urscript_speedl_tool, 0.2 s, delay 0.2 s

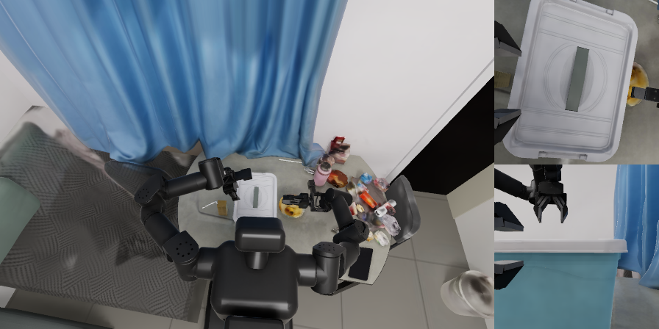R 211 1246 597, -100 0 7, 0 100 0, 35. L -45 1159 591, 32 95 3, 11 0 -99, 62. Camera 1410, 1 84 55, 100 -1 0

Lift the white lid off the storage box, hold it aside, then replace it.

speedl(in_tool([0.000, -0.001, 0.096, 0.00, 0.00, 0.00]), a=5) # right
rq_move(169) # right
speedl(in_tool([-0.002, 0.003, 0.002, 0.00, 0.00, 0.00]), a=5) # left
rq_move(107) # left
